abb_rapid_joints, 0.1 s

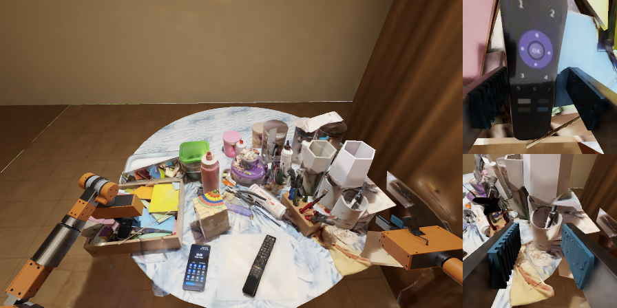R joints 80 -33 -94 -122 22 39 37, 405 -457 259, 88 9 -47, 10 -99 1, 37. L joints -105 -78 111 -99 -13 99 -27, 503 401 105, 18 1 -98, 8 -100 1, 53. Torso joints 294. Base. Camera 59 0 852, 73 1 -68, 0 -100 -1
T_ROB_R: MoveAbsJ [79.7,-33.3,-94.0,-121.8,21.9,39.3,36.6], vmax, fine, tool0;
T_ROB_R: g_MoveTo 37.2;
T_ROB_L: MoveAbsJ [-105.4,-77.7,111.4,-99.0,-12.9,99.0,-27.4], vmax, fine, tool0;
T_ROB_L: g_MoveTo 53.0;
Set_torso [294.0];
Set_base [0.0,0.0,0.0];

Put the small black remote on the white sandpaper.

T_ROB_R: g_MoveTo 37.6;
T_ROB_L: MoveAbsJ [-105.3,-77.7,111.4,-99.1,-12.8,99.0,-27.4], vmax, fine, tool0;
T_ROB_L: g_MoveTo 30.4;
